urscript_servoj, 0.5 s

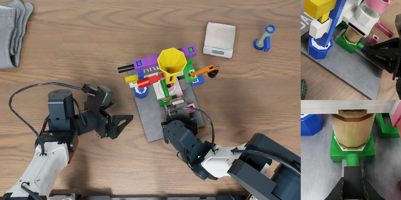R joints 51 100 23 37 27 21, 284 -31 35, 79 23 -57, 27 -96 0, 18. L joints 0 73 23 3 51 12, 270 124 118, 44 -77 -46, -66 -63 41, 90. Camera 22 38 925, 33 0 -95, 0 -100 0
servoj([0.8819, 1.7516, 0.4019, 0.6479, 0.4756, 0.3743]) # right
rq_move(205) # right
servoj([-0.0013, 1.2655, 0.3993, 0.0506, 0.8958, 0.2060]) # left
rq_move(3) # left

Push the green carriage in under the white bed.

servoj([0.8766, 1.7471, 0.4056, 0.6503, 0.4643, 0.3689]) # right
rq_move(167) # right
rq_move(0) # left
